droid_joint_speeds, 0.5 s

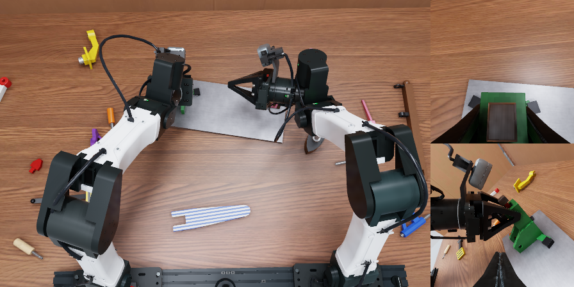R joints 10 115 62 30 -64 19, 432 -23 152, 25 95 -18, 71 -30 -63, 0. L joints -19 107 67 -5 -10 -9, 474 116 101, 70 -8 -71, -10 -99 0, 32. Camera 27 32 912, 33 -1 -95, -2 -100 0

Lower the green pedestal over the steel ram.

[0.00, 0.00, 0.00, 0.00, 0.00, 0.00, 1.00, 0.04, -0.01, -0.01, 0.01, 0.12, 0.11, 1.00]
